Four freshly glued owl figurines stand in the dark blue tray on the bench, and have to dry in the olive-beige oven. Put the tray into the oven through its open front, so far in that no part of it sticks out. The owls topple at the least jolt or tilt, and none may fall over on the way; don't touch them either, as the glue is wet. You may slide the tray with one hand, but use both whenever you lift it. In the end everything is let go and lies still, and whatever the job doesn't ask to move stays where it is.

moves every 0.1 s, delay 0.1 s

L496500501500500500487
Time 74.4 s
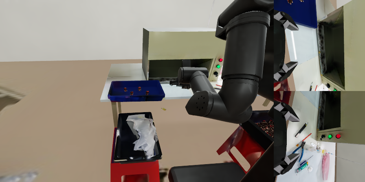C531 R687601461482557580598502521107e707559333 L574606450507561579600500491107e564559323

L491501503500499500487
L481502506500498500477
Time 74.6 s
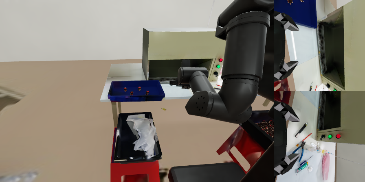C531 R687601461482557580598502521107e707559333 L573606450507561579600500492100e564559324

L474502508500497500484e483499507
L467502510500496501477e480499509
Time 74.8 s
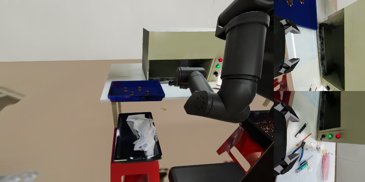C531 R687601461482557580598502521107e707559333 L570606451506561579600499493087e563559325

L463502511501496501484
L474501508501497500490
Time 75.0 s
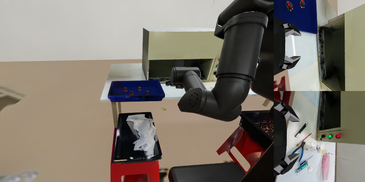C531 R687601461482557580598502521107e707559333 L563607453504561579600499496074e559559327

L476501507500497500484
L475501508500497500486
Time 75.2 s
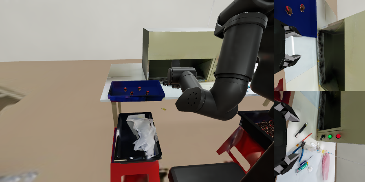C531 R687601461482557580598502521107e707559333 L558607454502561580600499498066e558560328

L474501508500497501491e487499508
L485501505e488498505
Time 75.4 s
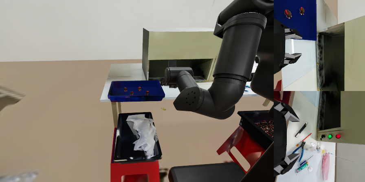C531 R687601461482557580598502521107e707559333 L553608456500561579600499500056e557560329

L487500504500499501486
L488501504500499500486
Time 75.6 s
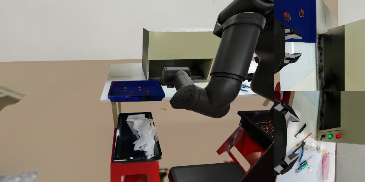C531 R687601461482557580598502521107e707559333 L550608457499561579600500501053e555559330

L487500505500499500490
L489500504
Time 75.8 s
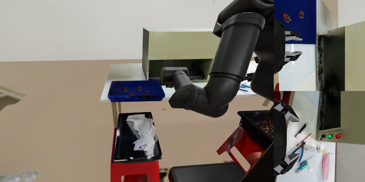C531 R687601461482557580598502521107e707559333 L548608457499561579600500502043e554560331

L491500503501499500500
L493501502
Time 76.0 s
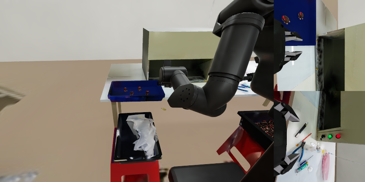C531 R687601461482557580598502521107e707559333 L546608458498561579600500502042e553560332

L494500502
L493500502500499500500
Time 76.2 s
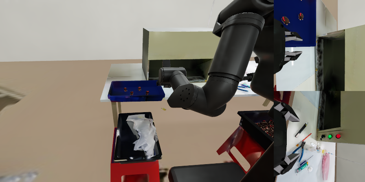C531 R687601461482557580598502521107e707559333 L545608458498560580600500503042e553560332

L492500503
L495500502
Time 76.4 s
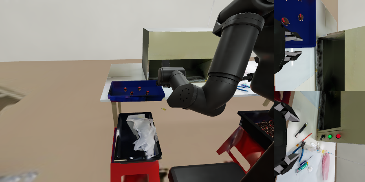C531 R687601461482557580598502521107e707559333 L543608459497560580600500504042e553560333

L498499501
hold
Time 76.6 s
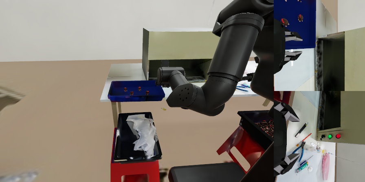C531 R687601461482557580598502521107e707559333 L542608459497560580600500504042e553560333

hold
L501502500
L503505501
L504507501500500500492
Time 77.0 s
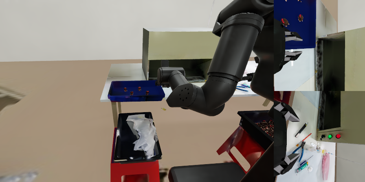C531 R687601461482557580598502521107e707559333 L543609459497560580600500504042e553560333

L505508501500499500492
L504508500500499500487
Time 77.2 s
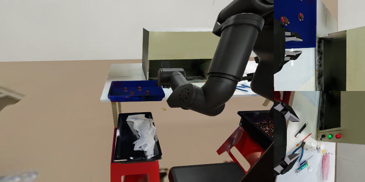C531 R687601461482557580598502521107e707559333 L543610459497561580600500504038e553560333

L503507500500500499491
L501504500500500500494
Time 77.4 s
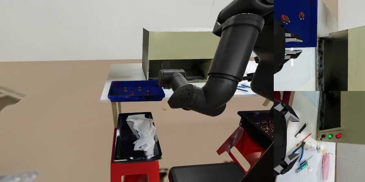C531 R687601461482557580598502521107e707559333 L544612459497561579600500504031e554561333

L501505501500500500491
L501506501500500500492
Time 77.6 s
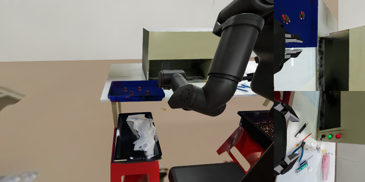C531 R687601461482557580598502521107e707559333 L544613459497561579600500504026e554561334

L501505500500500500491
L501503500500500500494
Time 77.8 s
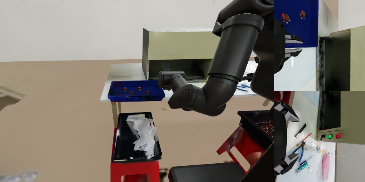C531 R687601461482557580598502521107e707559333 L544614459497561579600500504020e554561334

L501502500500500500493e495498500
L500501500500500500495e495498500
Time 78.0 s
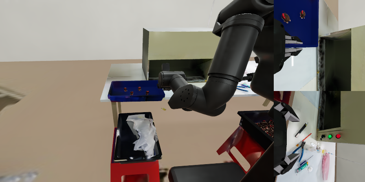C531 R687601461482557580598502521107e707559333 L544614459497561579600500504016e554561334

L499501500500500500493
L500501500500500500495
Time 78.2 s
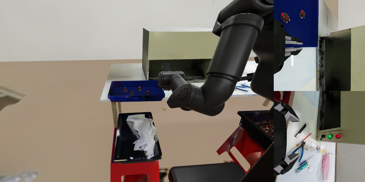C531 R687601461482557580598502521107e707559333 L545614460497561580600500504013e553560334

L500502499500500500488
L500502499500500500488
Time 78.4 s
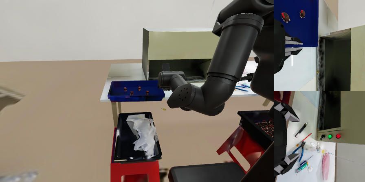C531 R687601461482557580598502521107e707559333 L545614460497560580600500504012e553560334

L500502499500500500488
hold
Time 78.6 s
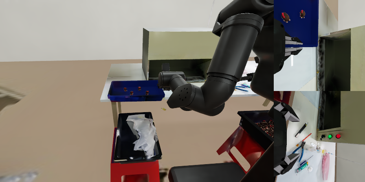C531 R687601461482557580598502521107e707559333 L544614460497560580600500504012e553560334

hold
hold
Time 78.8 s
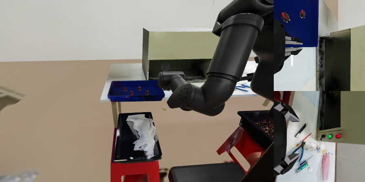C531 R687601461482557580598502521107e707559333 L544614460497560580600500504012e553560334

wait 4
L501501499
L502501499
L504501500
L507501500
L510501500
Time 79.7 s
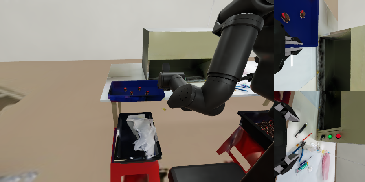C531 R687601461482557580598502521107e707559333 L545614460496560580600500505012e554561334

L512501500
L514501501
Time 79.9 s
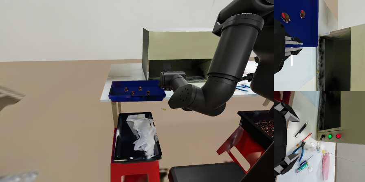C531 R687601461482557580598502521107e707559333 L546614460496560580600500505012e554561334

L516501501
L519501501
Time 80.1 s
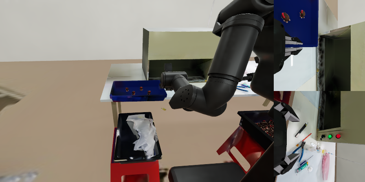C531 R687601461482557580598502521107e707559333 L549614460496560580600500505012e555561334

L520501501
L523501501e501501502
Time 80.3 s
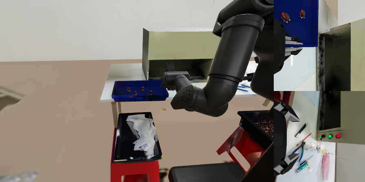C531 R687601461482557580598502521107e707559333 L552614460496560580600500505012e556562334

L524501502e501501502
L526501502
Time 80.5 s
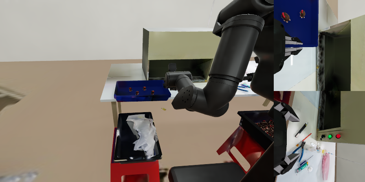C531 R687601461482557580598502521107e707559333 L556614461496560580600500505012e557562335

L527501502
L527501501
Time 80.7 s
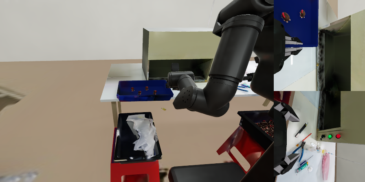C531 R687601461482557580598502521107e707559333 L561614461496560580600500505012e558563335

L527501501
L527501502499500499490e502502505
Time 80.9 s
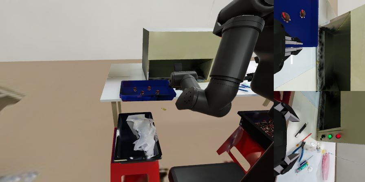C531 R687601461482557580598502521107e707559333 L565614462496560580600500505012e560563336

L527501502e500502506
L527500502
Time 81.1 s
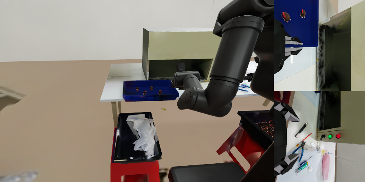C531 R687601461482557580598502521107e707559333 L570615462495560580600500506012e561564337

L527500502
L527500502
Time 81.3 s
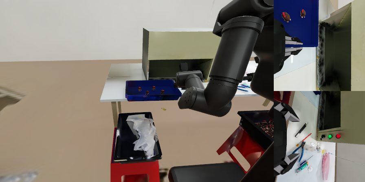C531 R687601461482557580598502521107e707559333 L575615462496561579600500505012e562565338

L527500502500500499490
L526500502e500502508
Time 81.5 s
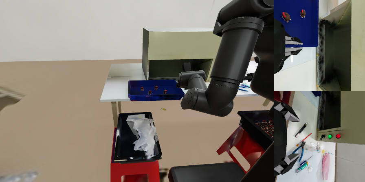C531 R687601461482557580598502521107e707559333 L580615463496561579600500506012e564565339

L526500502e497502509
L526500502
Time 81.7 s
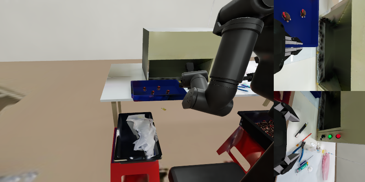C531 R687601461482557580598502521107e707559333 L585615463495561579600500506012e565566340

L527500502
L527500502500500500490
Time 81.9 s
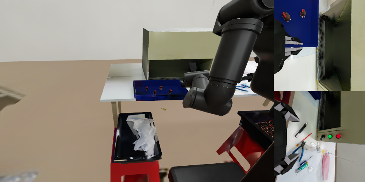C531 R687601461482557580598502521107e707559333 L590615464495560580600500506012e566567341

L527500502e502503511
L527500502e498502513
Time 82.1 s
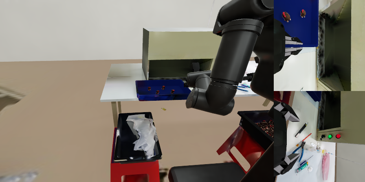C531 R687601461482557580598502521107e707559333 L595615464495560580600500507012e568567343

L526500503
L526500502
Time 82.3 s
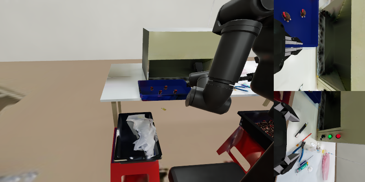C531 R687601461482557580598502521107e707559333 L600615464495560580600500507012e568568345

L526500502
L526500502500499499490e502503514
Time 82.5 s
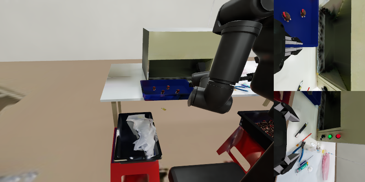C531 R687601461482557580598502521107e707559333 L604615465495560580600500506012e570569347

L526500502e500502516
L524500503
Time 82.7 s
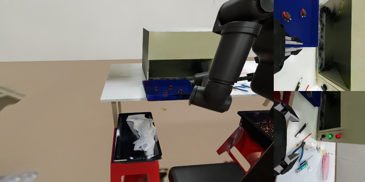C531 R687601461482557580598502521107e707559333 L609615465494560580600500508012e571569349

L523499502
L521500501
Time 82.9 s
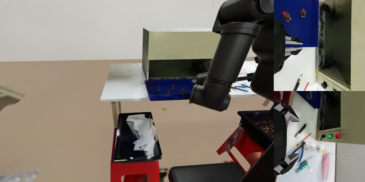C531 R687601461482557580598502521107e707559333 L614615466494560580600500508012e572569351

L520500501e499501515
L518500501e495501517
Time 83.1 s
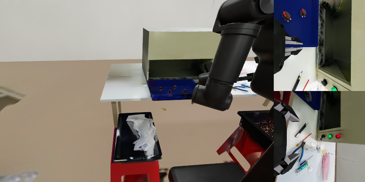C531 R687601461482557580598502521107e707559333 L617615466494560580600499508012e574570353

L515499502
L510499501
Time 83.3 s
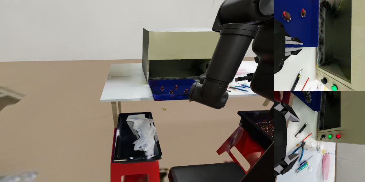C531 R687601461482557580598502521107e707559333 L620615466494560580600500508012e573570356

L508499501
L509499501e495500512
